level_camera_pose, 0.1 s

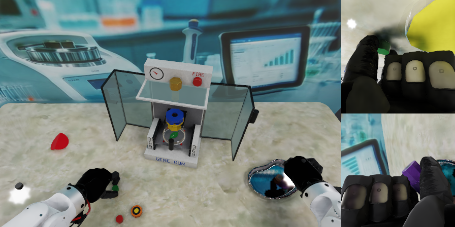R 450 654 380, 55 66 51, 37 35 -86, 24, tips -34 -109 211, -35 -154 210, -15 -109 143, -2 -110 132, 8 -111 124. L -187 703 329, 61 79 12, -18 0 98, 17, tips -21 114 208, -23 152 206, -10 112 139, 3 112 130, 13 114 120. Camera 715, 0 72 70, 100 0 0
R612664345555566551537535414024t500500500i500500500m500500500r500500500l500500500 L453676332561579512482500598017t500500500i500500500m500500500r500500500l500500500

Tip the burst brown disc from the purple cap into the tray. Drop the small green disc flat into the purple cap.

R612663346559562552540534415007 L453676332561579512482500598001
